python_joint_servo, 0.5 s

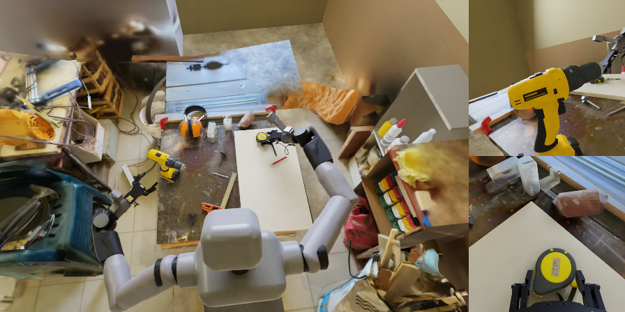R joints 68 44 -72 -60 53 32 36, 642 -199 69, 49 52 -69, 70 -71 -4, 59. L joints 15 48 -17 -78 -42 -17 -62, 444 386 105, 74 -67 -7, -67 -72 -17, 70. Camera -110 5 1260, 48 -2 -87, -9 -100 -3
right.servo_j([1.188, 0.764, -1.256, -1.044, 0.922, 0.564, 0.626])
right.gripper.move(0.059)
left.servo_j([0.253, 0.832, -0.293, -1.367, -0.741, -0.293, -1.089])
left.gripper.move(0.070)

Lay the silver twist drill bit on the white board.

right.servo_j([1.114, 0.916, -1.202, -1.491, 0.947, 0.629, 0.550])
right.gripper.move(0.021)
